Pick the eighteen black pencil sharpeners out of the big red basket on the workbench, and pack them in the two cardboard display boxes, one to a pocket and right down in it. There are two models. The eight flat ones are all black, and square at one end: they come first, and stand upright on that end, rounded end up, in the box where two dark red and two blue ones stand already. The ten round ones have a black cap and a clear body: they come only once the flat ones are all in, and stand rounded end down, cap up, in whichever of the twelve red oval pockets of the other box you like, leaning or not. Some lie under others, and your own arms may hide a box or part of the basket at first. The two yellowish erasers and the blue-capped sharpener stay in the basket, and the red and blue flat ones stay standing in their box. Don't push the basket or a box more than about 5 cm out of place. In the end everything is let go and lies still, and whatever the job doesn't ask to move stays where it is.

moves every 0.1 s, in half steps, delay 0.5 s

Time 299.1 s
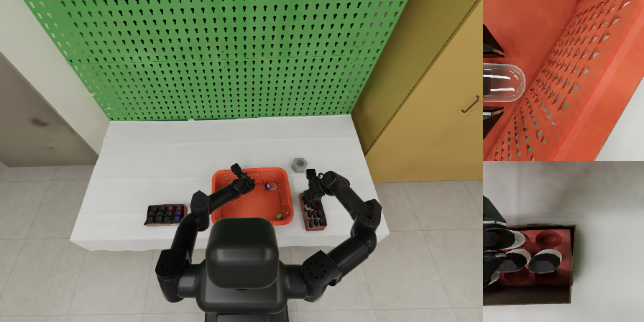C558 R592831381503600502600497502024e616738318 L502851416492596528584491554052e456762340

R498508500
R498502500
hold
hold
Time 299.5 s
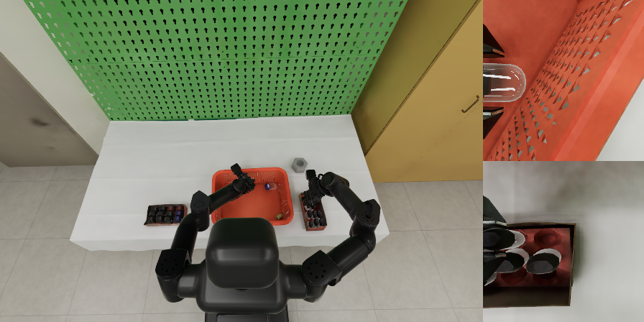C558 R593833381503600502600497502024e615739319 L502851416492596528584491554052e456762340

hold
R500500500500498500532 L500498500500500500460
R500500500500498500532 L500496500500500500460
R498470500500500500527 L498496500500500500460
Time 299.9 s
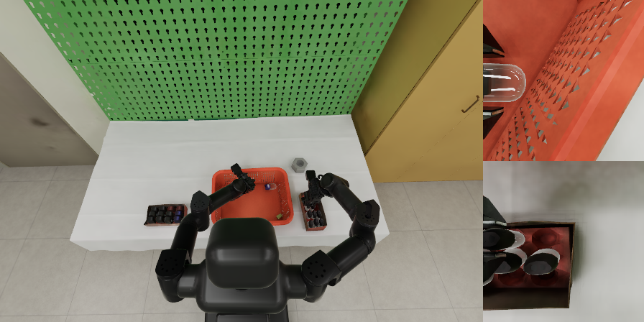C558 R593835381503600502600497502024e615740319 L502851416492596528584491554052e456762340

R500438500500500500510 L496498502500500500460
R502440504 L498498502500500500460
R490430503510502505500 L500466498500500498460
R476412494515504509500 L503436492
R464430494523508514500 L521428487501500484490
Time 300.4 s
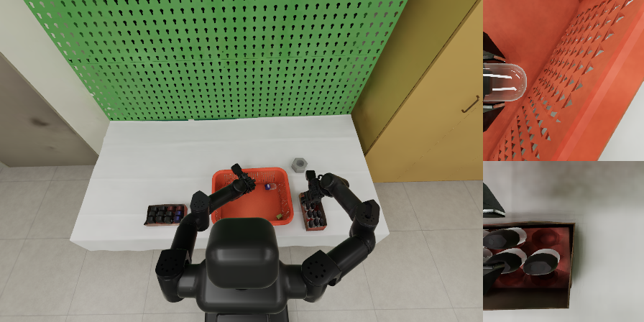C558 R593834381503600502600497502048e616739318 L503850415492596528584491553040e456762340

R457462491529508514500 L540438479500502474490
R467488484519504509500 L527462482499502480490
R465488482521506511500 L532472478498500476490
R455482485529510516500 L542474471496500468490
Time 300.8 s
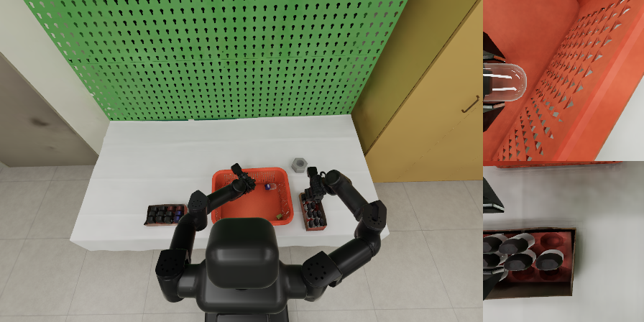C558 R591821380502600505600498501054e619735314 L503847414492596527584492554040e452761341

R449482477531510518500 L550470467496500464490
R447482476531508516500 L548470467498500464490
R447482476531508516500 L550468465498500464490
R446484472529508518500 L548470465496500464490
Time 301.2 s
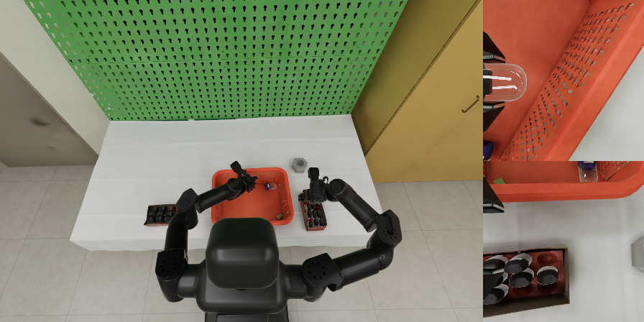C558 R584813379494597522600507496054e626732302 L509836411506596528582480553040e442760341

R446486470529510518500 L550470465496502464490
R446486472531510516500 L548470465496502464490
R444488470529508518500 L550468465496500464490e488534473
R444490470529508518500 L550470465496500466490e492536471
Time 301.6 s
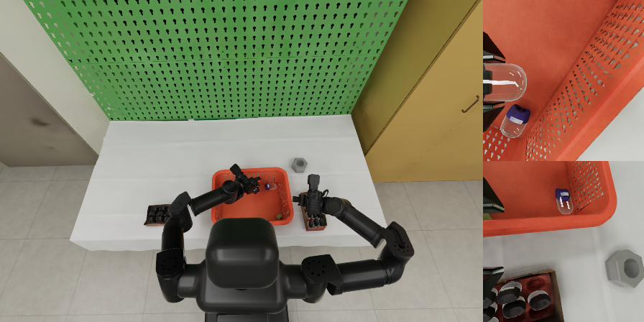C558 R574809378485588545597521492054e631730290 L519829405530592526575461553040e435763339

R446490474529510518500 L551470463496500464490
R445496476523508516500 L544474467496500468490
R459502481513504511500 L528484478497500478490
R472510500508500507500 L521488483499502484490
